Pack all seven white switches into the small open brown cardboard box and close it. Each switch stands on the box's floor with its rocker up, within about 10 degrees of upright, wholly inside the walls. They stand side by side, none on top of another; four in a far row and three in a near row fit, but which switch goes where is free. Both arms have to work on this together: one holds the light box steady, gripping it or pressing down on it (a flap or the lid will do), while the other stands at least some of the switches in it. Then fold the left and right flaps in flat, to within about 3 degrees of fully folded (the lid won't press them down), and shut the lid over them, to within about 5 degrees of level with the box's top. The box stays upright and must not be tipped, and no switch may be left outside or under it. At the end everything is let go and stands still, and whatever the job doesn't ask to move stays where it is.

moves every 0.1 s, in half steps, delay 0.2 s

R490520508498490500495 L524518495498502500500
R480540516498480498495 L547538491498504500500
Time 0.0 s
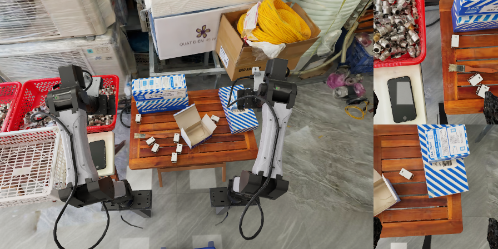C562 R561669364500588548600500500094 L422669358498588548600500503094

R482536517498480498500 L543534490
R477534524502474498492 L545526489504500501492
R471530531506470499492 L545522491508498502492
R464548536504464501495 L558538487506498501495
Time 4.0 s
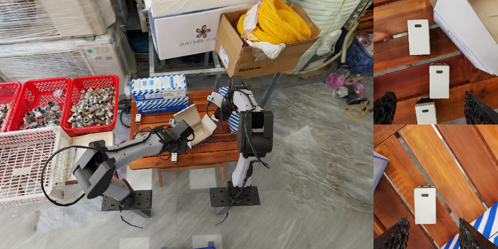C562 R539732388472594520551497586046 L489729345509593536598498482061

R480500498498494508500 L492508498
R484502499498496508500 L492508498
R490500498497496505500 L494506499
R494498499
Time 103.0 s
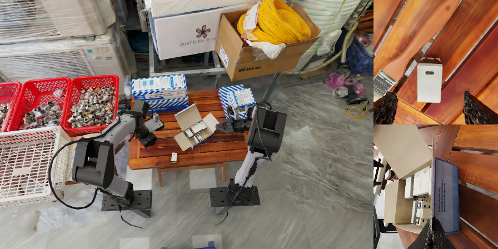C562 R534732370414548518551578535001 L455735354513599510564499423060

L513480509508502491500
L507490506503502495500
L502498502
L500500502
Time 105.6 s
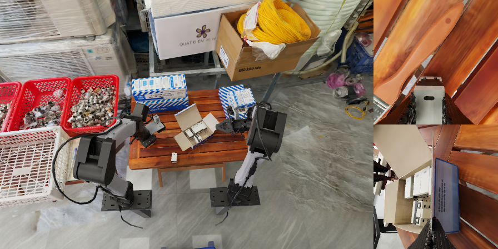C562 R534732370414548518551578535001 L457741356520597514562499422022

L510456500500490500500
L528436504500474500500
L543416511502460500500
L559412512504448501500
L562420509502440500500
L562434507500434500500
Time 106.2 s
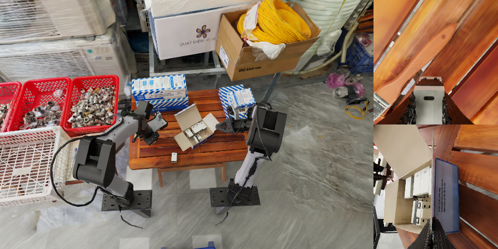C562 R534732370414548518551578535001 L464734358518597517570499429022

L562442507500430500500
L563452511498428502500
L565464511495428503500
L563472511495428503500
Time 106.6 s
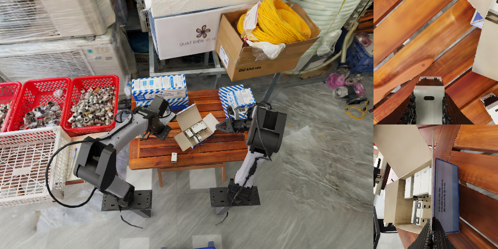C562 R534732370414548518551578535001 L478725359515597522588497452022

L563474509497428504500
L563474509499428504500
L565476511501428504500
L565480511501428504500
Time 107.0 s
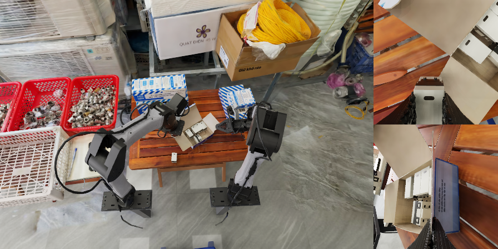C562 R534732370414548518551578535001 L490723361509597522597497475022

L563482511501428504500
L562486509501428506500
L560488506501430506500
L556492503501432506500
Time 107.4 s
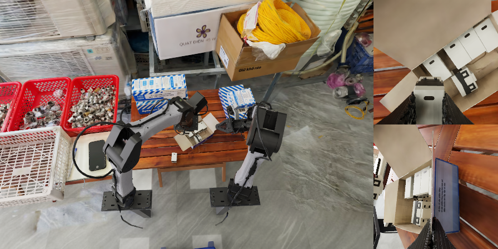C562 R534732370414548518551578535001 L504722364503597523600496504022

L547496501500436508500
L527496497500448510500
L517498495500454510500
L509500494500460510500
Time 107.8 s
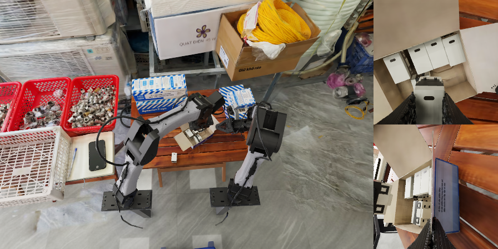C562 R534732370414548518551578535001 L517722366499597522595494530022

L509500496500466510500
L507502493500472510500
L502500492500476512500
L496498491502482513500
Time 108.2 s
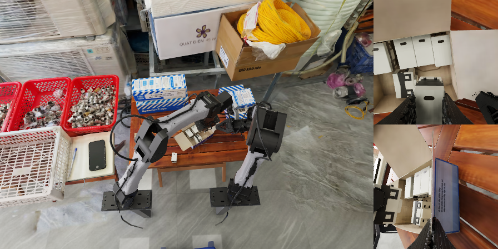C562 R534732370414548518551578535001 L521724367495598521589495545022

L496498491502482511500
L496500491502482511500
L499502494502482511500
L499504494502484511500
